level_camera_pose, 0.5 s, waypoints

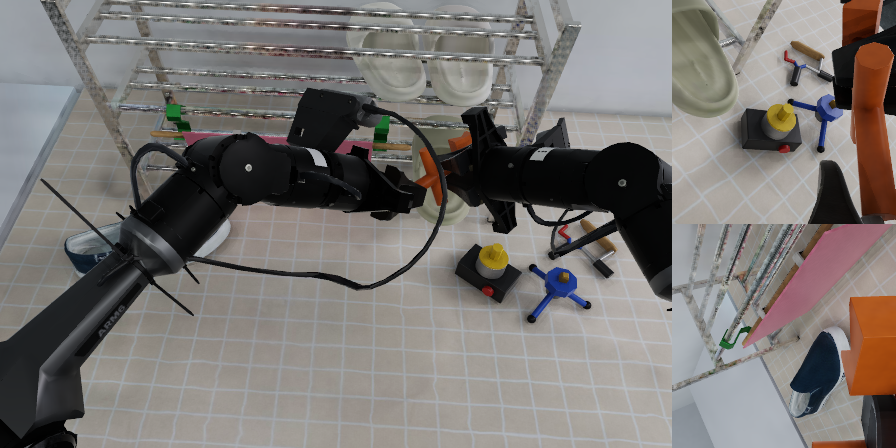R 128 464 411, -57 58 58, 36 81 -46, 13. L 74 451 369, 76 56 34, 61 -42 -67, 37. Camera 764, 0 81 58, 100 0 0
R532616353443558558536581454013 L518613342576556534561458433037

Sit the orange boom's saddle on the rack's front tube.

R532616353443558558536581454000 L523615344576555534560459431038
